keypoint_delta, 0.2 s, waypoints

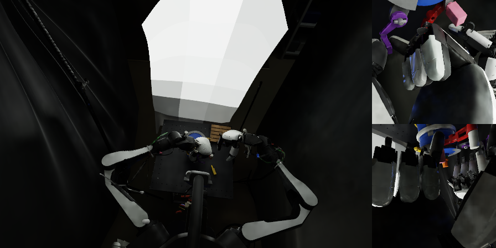R 236 1014 501, -65 55 -52, 50 -19 -84, 64, tips 35 117 71, 40 28 77, 22 74 4, 36 74 -10, 49 73 -28. L 91 1020 463, -3 93 -38, 89 20 40, 5, tips 25 -86 80, 24 -52 81, 23 -73 23, 40 -70 13, 57 -68 2. Camera 1168, 2 83 56, 100 -3 0

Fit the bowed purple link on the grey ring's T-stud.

R500500500497501505503499495t500499500i500501500 L499501499504499501515501502t500500500i500500500
